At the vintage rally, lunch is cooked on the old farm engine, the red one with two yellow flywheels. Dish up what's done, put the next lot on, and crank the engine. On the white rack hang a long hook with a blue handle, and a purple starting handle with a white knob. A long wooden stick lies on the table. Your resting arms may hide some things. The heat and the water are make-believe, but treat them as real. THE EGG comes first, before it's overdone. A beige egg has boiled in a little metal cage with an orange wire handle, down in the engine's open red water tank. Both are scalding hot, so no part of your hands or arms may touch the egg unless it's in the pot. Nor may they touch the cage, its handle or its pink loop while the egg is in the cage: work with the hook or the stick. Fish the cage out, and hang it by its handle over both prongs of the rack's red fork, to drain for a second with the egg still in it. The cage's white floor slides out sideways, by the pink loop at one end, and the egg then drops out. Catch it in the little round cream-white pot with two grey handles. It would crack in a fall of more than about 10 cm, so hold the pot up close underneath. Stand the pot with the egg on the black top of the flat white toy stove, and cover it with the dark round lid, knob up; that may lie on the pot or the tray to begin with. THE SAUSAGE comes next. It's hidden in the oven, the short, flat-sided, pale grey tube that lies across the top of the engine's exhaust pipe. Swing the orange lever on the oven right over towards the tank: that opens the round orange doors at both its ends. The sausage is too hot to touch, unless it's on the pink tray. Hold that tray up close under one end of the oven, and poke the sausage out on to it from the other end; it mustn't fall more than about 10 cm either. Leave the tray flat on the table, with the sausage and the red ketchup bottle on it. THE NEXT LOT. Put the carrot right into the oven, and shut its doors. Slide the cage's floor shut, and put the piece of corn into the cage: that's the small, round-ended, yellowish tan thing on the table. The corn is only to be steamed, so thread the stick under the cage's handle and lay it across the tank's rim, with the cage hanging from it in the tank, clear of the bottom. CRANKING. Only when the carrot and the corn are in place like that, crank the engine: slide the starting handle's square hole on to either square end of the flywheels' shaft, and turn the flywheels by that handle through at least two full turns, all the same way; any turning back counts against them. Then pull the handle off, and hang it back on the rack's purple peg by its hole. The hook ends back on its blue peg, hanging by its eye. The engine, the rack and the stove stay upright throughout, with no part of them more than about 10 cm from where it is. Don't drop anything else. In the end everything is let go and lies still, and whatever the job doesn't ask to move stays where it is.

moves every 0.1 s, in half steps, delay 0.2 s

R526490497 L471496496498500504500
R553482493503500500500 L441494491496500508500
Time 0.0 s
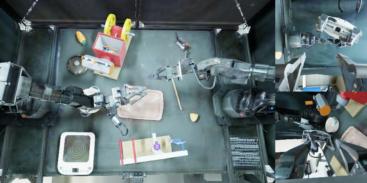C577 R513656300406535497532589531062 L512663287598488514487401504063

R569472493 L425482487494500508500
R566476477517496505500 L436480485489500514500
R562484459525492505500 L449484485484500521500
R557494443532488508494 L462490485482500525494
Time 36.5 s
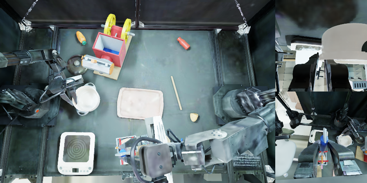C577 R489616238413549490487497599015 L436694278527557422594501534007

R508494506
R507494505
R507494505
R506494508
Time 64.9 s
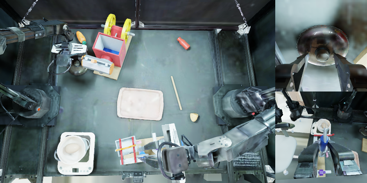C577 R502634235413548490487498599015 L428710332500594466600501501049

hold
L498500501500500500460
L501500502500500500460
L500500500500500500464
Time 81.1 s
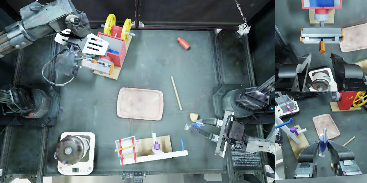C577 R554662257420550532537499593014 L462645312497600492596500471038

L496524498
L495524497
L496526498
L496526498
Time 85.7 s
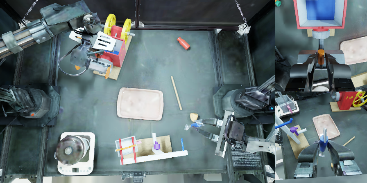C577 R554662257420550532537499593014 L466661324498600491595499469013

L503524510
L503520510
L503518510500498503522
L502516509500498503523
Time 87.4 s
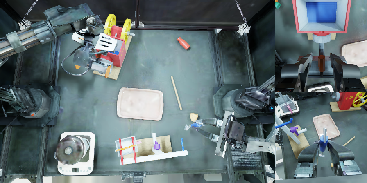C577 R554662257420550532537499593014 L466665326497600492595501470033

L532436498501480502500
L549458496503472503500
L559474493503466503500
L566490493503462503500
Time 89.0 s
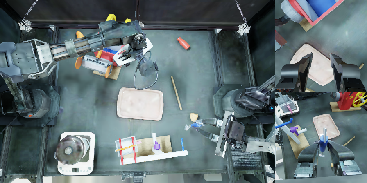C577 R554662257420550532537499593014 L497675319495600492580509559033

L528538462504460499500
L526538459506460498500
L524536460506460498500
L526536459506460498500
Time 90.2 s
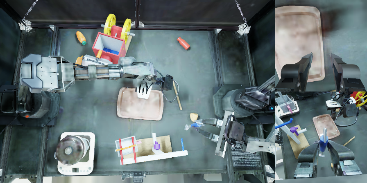C577 R554662257420550532537499593014 L509701301498600499514502599033

L507516496
L506512498503498497500
L507508496
L507508496
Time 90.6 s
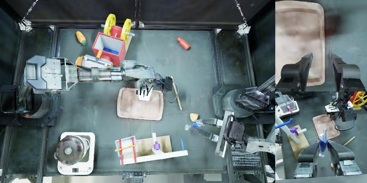C577 R554662257420550532537499593014 L509706300498600499510501599033

L506506498502500496500
L507506496
L507502496502500496500
L505496496
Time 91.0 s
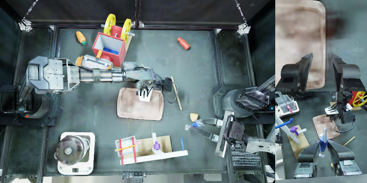C577 R554662257420550532537499593014 L510709300498600499509501600033

L503492497
L504490499
L507486496
L506488498
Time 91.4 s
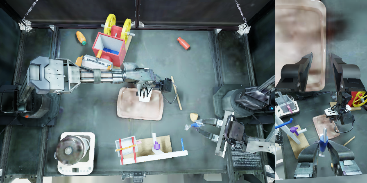C577 R554662257420550532537499593014 L509710299498600499508501600033

L507486496
L504488499
L505488503
L504490502
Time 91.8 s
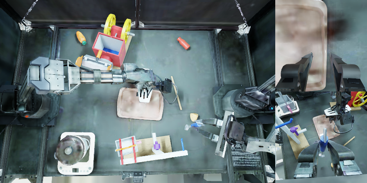C577 R554662257420550532537499593014 L510710299498600500509500600033

L504488502
L504490502
L503492500
L501494502
hold
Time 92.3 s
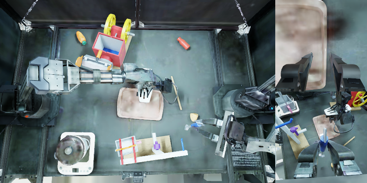C577 R554662257420550532537499593014 L510709299499600500509500600033

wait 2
L500506503
L501510504
L501514504
L501518504
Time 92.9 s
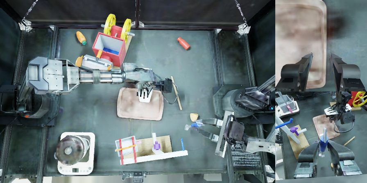C577 R554662257420550532537499593014 L510709299500600500509500600033

L498524504
L497528503
L494530505
L493534504
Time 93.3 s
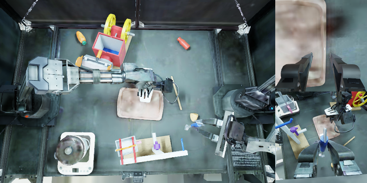C577 R554662257420550532537499593014 L511709299502600500509499600033

L490538503501500507500
L488540504499500508500
L490538503499500506500
L490538500498500507500
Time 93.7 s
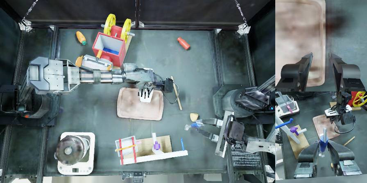C577 R554662257420550532537499593014 L512710299503600501509499600033

L488536502498500507500
L487538503498500507500
L487536503499500506500
L488540502499500506500
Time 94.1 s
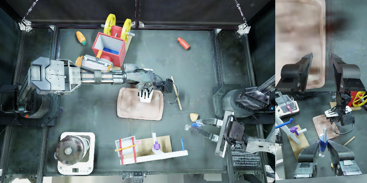C577 R554662257420550532537499593014 L512711299503600501509499600033

L487540500499500508500
L487540500499500508500
L486536501498500507500
L488528502499500506500
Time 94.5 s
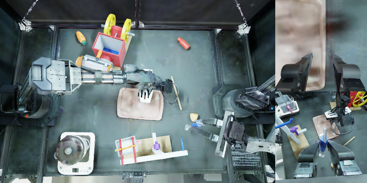C577 R554662257420550532537499593014 L512713299503600501509499600033

L488528502498500507500
L488526502498500507500
L487528500498500507500
L490524500
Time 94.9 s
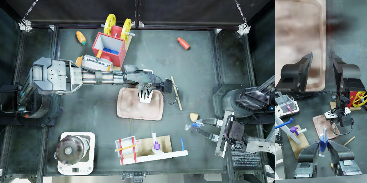C577 R554662257420550532537499593014 L512714299502600501509499600033

L500500500500500500500
hold
L502498499
L500498500
L500496500
L500496500
L500494500
L502492499501500504500
L502492499
L506494501
L504500499
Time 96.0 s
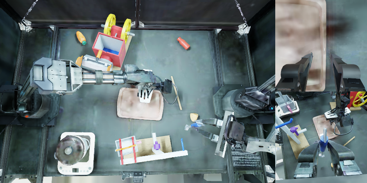C577 R554662257420550532537499593014 L511713299500600501509499600033

L504502499
L506500498
L504500499
hold
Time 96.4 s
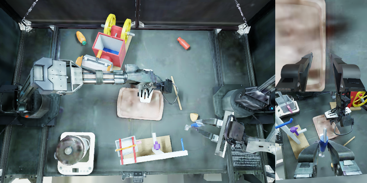C577 R554662257420550532537499593014 L511713300500600501509499600033

hold
hold
hold
L502498499499500498466
L500500497500500500466
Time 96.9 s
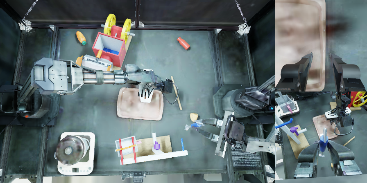C577 R554662257420550532537499593014 L512713300500600501509499600033

L500500500500500500480
L499500498500500500495
L500500500500500500495
L500500500500500500495
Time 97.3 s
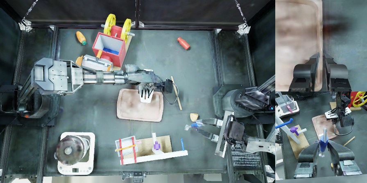C577 R554662257420550532537499593014 L512713299500600501509499600006

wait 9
L498484501
L500466500
L500452500
L504440502
L507430502
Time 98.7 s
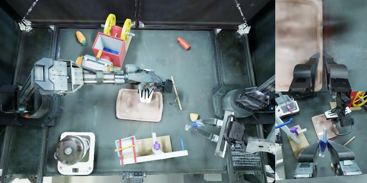C577 R554662257420550532537499593014 L511712299498600501509500600006

L506428501
L506444501
L508462501
L506474501
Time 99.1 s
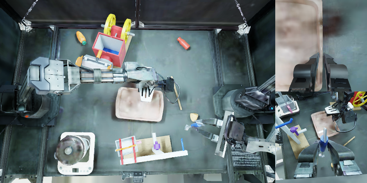C577 R554662257420550532537499593014 L511705299498600501509500600006

L506478501
L507478502
L506476501
L505480503
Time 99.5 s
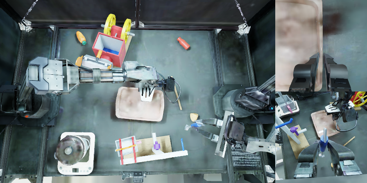C577 R554662257420550532537499593014 L511703299498600501509499600006

L503486500
L501496502
hold
hold
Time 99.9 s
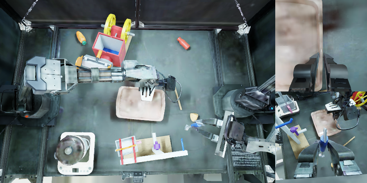C577 R554662257420550532537499593014 L512701299500600501509499600006

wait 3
R494502505506494495490 L498470494
R488504510514486491490 L494442489499498496495
R484504515515482490490 L491422486
R487502513509488492490 L496442488
R490504513512488493490 L493446485499498498495
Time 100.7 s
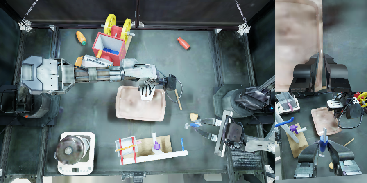C577 R552662258420551530531493595014 L511695299501600501508499600006

R490504513515484493490 L491438486499496498495
R487504516518482490490 L492422484499496496495
R492504512512488493490 L496444488
R492504512512488493490 L490446488
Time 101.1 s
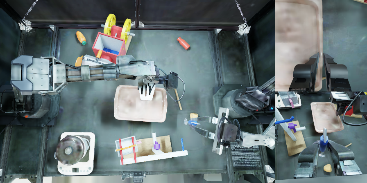C577 R550662259419553527522484596014 L510683297503600501506499600006

R492506512514484491490 L483440488500498497495
R489504514516482492490 L480424485
R493506513511490494490 L488446489
R496506511511488494490 L481454490499500498495
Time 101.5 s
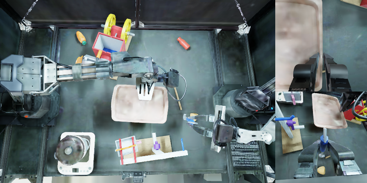C577 R548662261419554524511474596014 L508672295505600501505499600006

R496508511514484491490 L474446490
R493506513518482490490 L467432488500500497495
R496506511511488494490 L477454491
R494506512512488493490 L472458494
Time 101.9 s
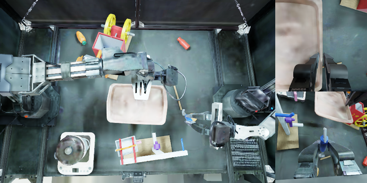C577 R546662262419555521501465594014 L505661293507600501505499600006

R494506512516484492490 L462454500
R493506513516482492490 L457446504
R492504512516482492490 L446460516500502503495
R492506512515482490490 L439472529499504506495
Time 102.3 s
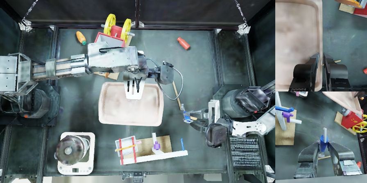C577 R545663264420557519490456589014 L499651292508600501505499600006

R493508511515482490490 L431484538499506508495
R493502511514482491490 L427492544500504513495
R492502509516482492490 L427496544500504513495
R490502510516482492490 L427498544500506513495
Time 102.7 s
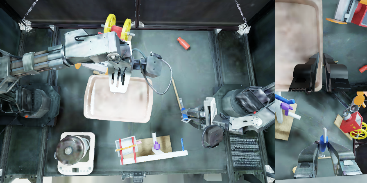C577 R544664266421559517476446581014 L489643296508600501509498600006

R493500504506488495490 L451506532499504511495
R490498503506488495490 L450510533499502511495
R488498504511484494490 L442514540499504511495
R488496507513482494490 L431510548499504511495
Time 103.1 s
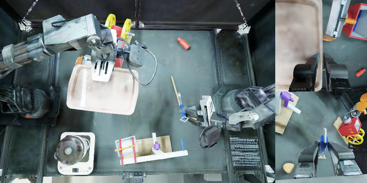C577 R543665268423562515465440572014 L478639302505600501512498599006

R491496502507490496490 L452514536498502510495
R490498503506490495490 L455518537498502510495
R487498503511484494490 L449522544498504510495
R486500509512482493490 L438522553499504508495
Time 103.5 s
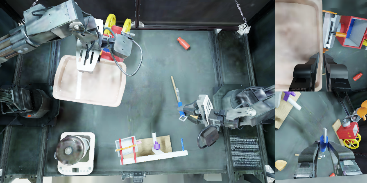C577 R541665269424564513456435562014 L468637308504600501514498599006

R490498503507490496490 L456522541498502507495
R487496503507490496490 L458522540498502507495
R486496501509484495490 L451526545496504508495
R485498507512482493490 L439526558496504508495
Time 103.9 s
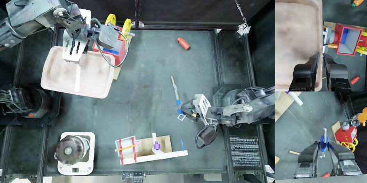C577 R540666271426566512448432552014 L459636315503600502517497598006

R487496506505490496490 L457526543496502508495
R487496503506488498490 L458526540496502508495
R485496504509484495490 L451528545495504507495
R484496508512482496490 L437528556494504508495
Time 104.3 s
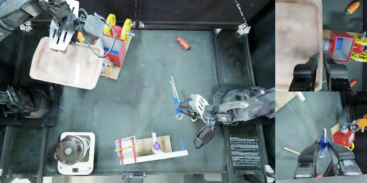C577 R538666272428568510440431540014 L450637323503600502520497598006

R487494506506490498490 L456526541494500508495
R485494504506490498490 L458526540494502508495
R484496505509484495490 L452526542495506507495
R480498511512482496490 L437528556494504508495
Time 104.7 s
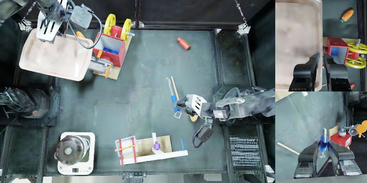C577 R536667274429570509434430527014 L441637330503600503523497597006

R485494507506490498490 L454526542492500506495
R487496506506490498490 L458528540492500506495
R484494505510484497490 L451530545492504506495
R480496511512482496490 L439530552492504506495
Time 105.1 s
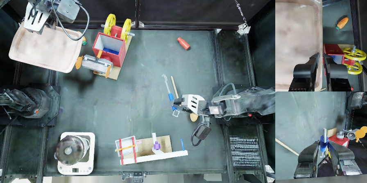C577 R534668276431572508429431514014 L432637337502600503525496597006

R479498515515478493490 L441550551491502508495
R478498518519474492490 L450572546489502506495
R478496518518476493490 L472594528487504506495
R480498516515478493490 L490608513485502507495
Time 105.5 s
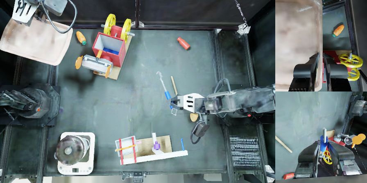C577 R532668278434575507425435494014 L423639345502600503528496596006

R482498512511482494490 L501604504485502507495
R484496513511482494490 L506604501485502507495
R483496514512480496490 L507610496484502505495
R484496513512482496490 L508610494482502507495
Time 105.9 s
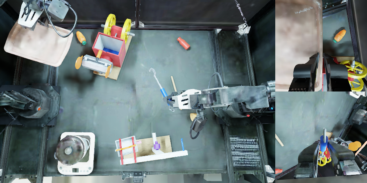C577 R529669281438578507423441475014 L420651347501600502529498596006

R482496512512482496490 L510610490484502508495
R483496514515478493490 L514612486485502507495
R484496513512480496490 L513600487487502506495
R483496517513478494490 L522592482487502506495
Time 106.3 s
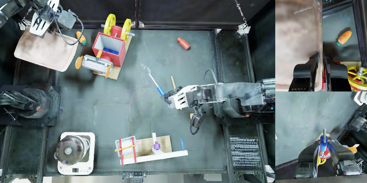C577 R527670284441581507425449458014 L421665347499600498530502595006

R480496519518474493490 L531588475487500506495
R479496522519472492490 L540574470488500504495
R478496520521470491490 L543558470488500504495
R478496523521470491490 L541542474489500506495
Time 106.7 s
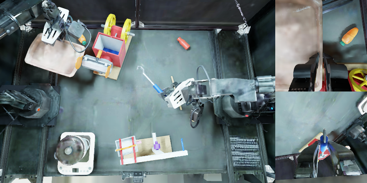C577 R525671287445583507431460440014 L426676345499600497531503595006

R478496523521468491490 L541532474489500506495
R477496526521470491490 L541524477489500506495
R478496523519472492490 L542516482491500505495
R483494517513482497490 L530518486493500504495
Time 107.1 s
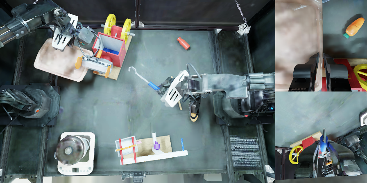C577 R522672291451586509444476421014 L434679341499600496531504595006

R484492515513482497490 L515520493494500505495
R484490518515480496490 L505522496492500506495
R484492518513480494490 L500524497492500506495
R489490514507490499490 L500522497494500505495
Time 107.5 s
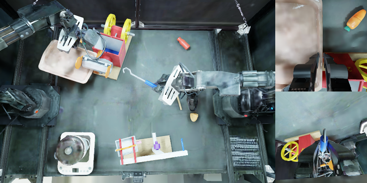C577 R519673294454588511455487412014 L438678339499600495531505595006

R489492512506490501490 L500524497494500505495
R489492512507488499490 L500522497494500505495
R486490514509486498490 L499518498495500504495
R487492516510484497490 L500512497
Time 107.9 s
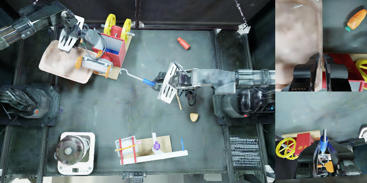C577 R518674297456589512463494407014 L438679339498600494531506595006

R489490512507488499490 L499506498
R494490508 L499504496
R495488504
R497488503 L499504498
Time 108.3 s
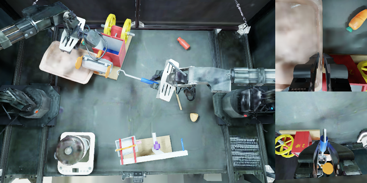C577 R516674299458590513471501404014 L439680339497600493531508595006

R496488501
R496488501
R497492500
R499492498
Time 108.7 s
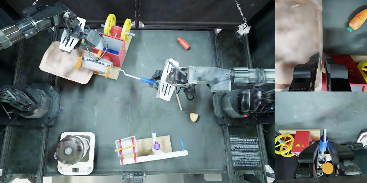C577 R516674299458590513472501404014 L439680339497600493531508595006

R498492501
R500494500
R500494500
hold
